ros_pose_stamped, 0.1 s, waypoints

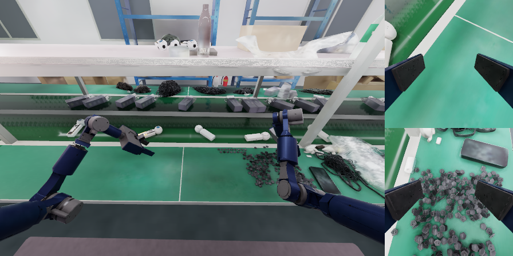R 604 -526 86, 7 -57 -82, -99 -12 0, 86. L 632 250 87, 32 -48 -81, -84 -54 -1, 86. Base. Camera 114 0 636, 79 1 -61, 1 -100 1
right_pose: {position: {x: 0.6043, y: -0.5258, z: 0.0864}, orientation: {x: 0.712, y: -0.633, z: 0.225, w: 0.202}}
right_gripper: {position: 0.0860}
left_pose: {position: {x: 0.6321, y: 0.2501, z: 0.0874}, orientation: {x: 0.836, y: -0.456, z: 0.270, w: 0.142}}
left_gripper: {position: 0.0860}
base: {forward: 0.0000, left: 0.0000, turn_left: 0.000}

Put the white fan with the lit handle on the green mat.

right_pose: {position: {x: 0.6047, y: -0.5255, z: 0.0874}, orientation: {x: 0.715, y: -0.631, z: 0.226, w: 0.201}}
left_pose: {position: {x: 0.6315, y: 0.2502, z: 0.0875}, orientation: {x: 0.836, y: -0.455, z: 0.271, w: 0.141}}
base: {forward: 0.0142, left: 0.0033, turn_left: 0.000}
